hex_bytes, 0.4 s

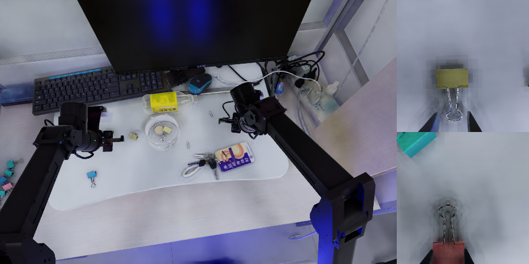R 147 738 343, 5 95 32, 99 -1 -12, 24. L -290 739 289, 9 94 33, 99 -10 1, 25. Camera 814, 0 92 40, 100 0 0

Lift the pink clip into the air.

80480D8017E58087FFCCE82F8156D5800800800B6D
